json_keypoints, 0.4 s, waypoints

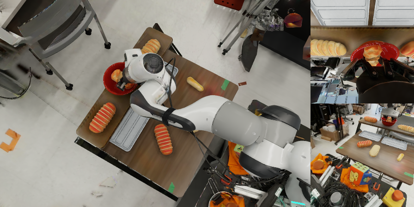R 898 50 170, 46 5 -89, -8 100 1, 50. Camera 524 336 1204, 17 -25 -95, -82 -57 0
{"arm": {"points": [842.6, 45.0, 276.8, 900.6, 15.8, 170.1, 894.9, 85.2, 170.7]}}

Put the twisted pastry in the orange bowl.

{"arm": {"points": [846.7, 47.8, 278.2, 903.9, 37.1, 172.2, 902.0, 66.4, 172.3]}}
